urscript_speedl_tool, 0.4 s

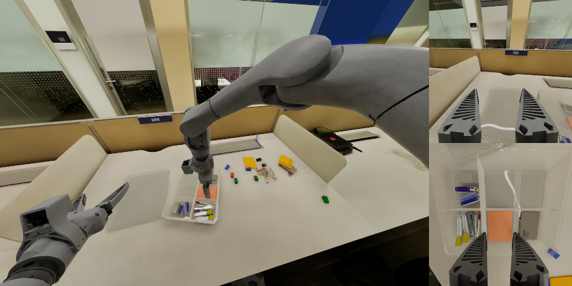R -28 576 339, 10 99 -1, 9 0 100, 73. L -385 397 228, -33 39 86, 93 0 36, 119. Base. Camera 631, 0 62 78, 100 0 0

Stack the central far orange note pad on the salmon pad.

speedl(in_tool([-0.037, 0.017, -0.094, -0.02, 0.00, -0.23]), a=5) # right
rq_move(64) # right
speedl(in_tool([0.000, 0.000, 0.000, 0.00, 0.00, 0.00]), a=5) # left
rq_move(2) # left
set_base([0.000, 0.000, 0.000])
